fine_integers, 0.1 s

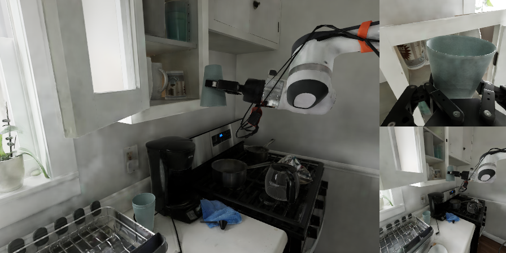R 557 115 569, 88 45 15, -47 87 15, 72. Camera 90 624 584, 73 -65 -22, -67 -74 -2
55717,11463,56930,-2296,14199,5084,7247

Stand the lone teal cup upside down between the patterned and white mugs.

58706,12427,59641,-3171,13561,3845,3279
